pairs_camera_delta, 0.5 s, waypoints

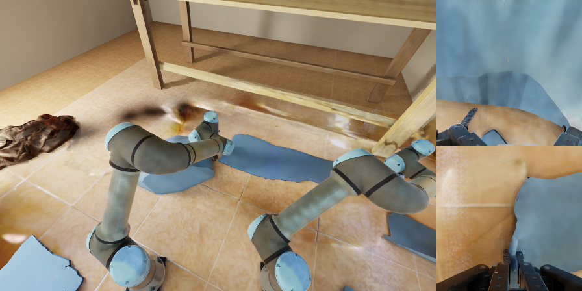R 944 169 1119, 8 53 85, -90 -32 29, 9. L -36 62 1220, 0 67 74, -27 -72 65, 88. Camera 980, 0 -67 -74

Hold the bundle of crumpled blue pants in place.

R: position x=+26 y=+30 z=-20 rotation rx=+0.0 ry=+1.3 rz=+1.5 grip=-9 | L: position x=+0 y=+0 z=+0
